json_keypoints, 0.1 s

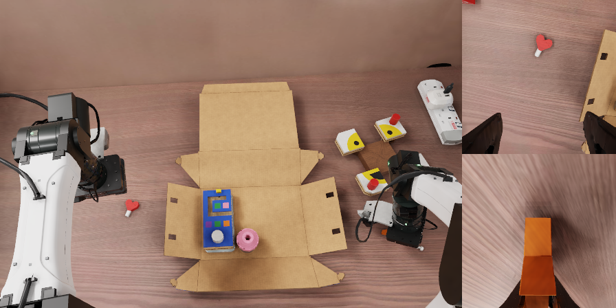R 251 -349 23, -18 -29 -94, 88 -48 -2, 11. L 327 298 213, 16 3 -99, 15 -99 0, 60. Camera 10 55 898, 49 -1 -87, -4 -100 -1
{"right": {"points": [272.7, -314.6, 135.3, 237.3, -341.9, 22.9, 264.6, -357.0, 22.3]}, "left": {"points": [307.7, 294.6, 331.7, 332.6, 258.2, 213.1, 320.9, 337.7, 213.4]}}

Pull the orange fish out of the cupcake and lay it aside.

{"right": {"points": [276.4, -318.8, 132.7, 245.3, -352.1, 21.3, 262.9, -361.6, 21.0]}, "left": {"points": [307.8, 294.6, 331.7, 332.6, 258.2, 213.1, 320.8, 337.7, 213.5]}}
